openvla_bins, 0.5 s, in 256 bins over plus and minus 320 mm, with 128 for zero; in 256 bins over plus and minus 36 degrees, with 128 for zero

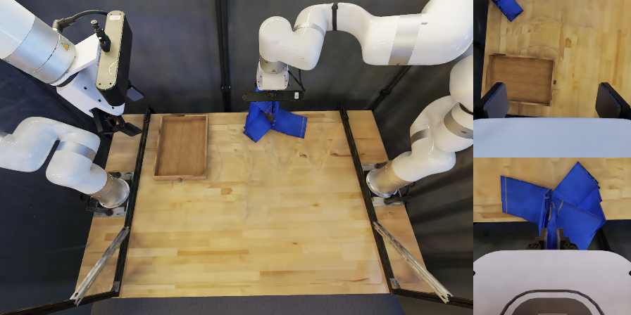R 127 -234 810, 13 22 97, -99 -1 14, 12. L -225 -97 517, 38 33 86, 11 91 -40, 89. Camera 890, -1 -43 -90

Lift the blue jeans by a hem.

142 105 123 131 120 57 0 128 128 128 128 128 128 255
